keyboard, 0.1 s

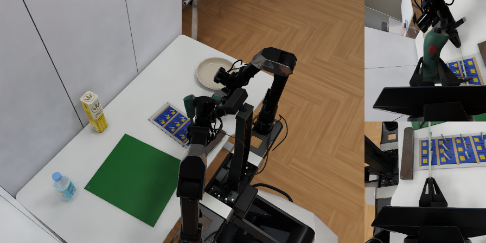R 146 1191 836, -54 59 -61, -73 3 68, 6. L 96 1016 779, 15 43 89, 33 83 -45, 34. Camera 1237, 0 83 56, 100 0 0

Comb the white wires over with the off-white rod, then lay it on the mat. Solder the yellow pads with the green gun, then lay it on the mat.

R> a6 r3 s6 e2 x6 L> a14 f3 s2 k2 q3 l1 x34
